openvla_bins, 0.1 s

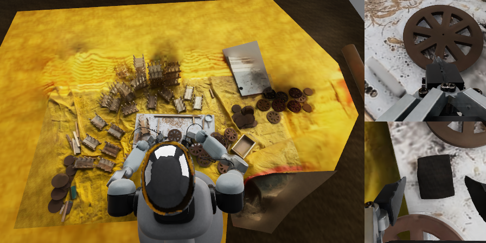R 25 188 1520, -42 26 87, 25 -89 38, 67. L -127 140 1528, 59 -17 79, 63 71 -31, 0. Camera 1809, -1 -40 -92

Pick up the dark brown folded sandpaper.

128 129 129 128 128 128 181 128 128 128 128 128 128 0
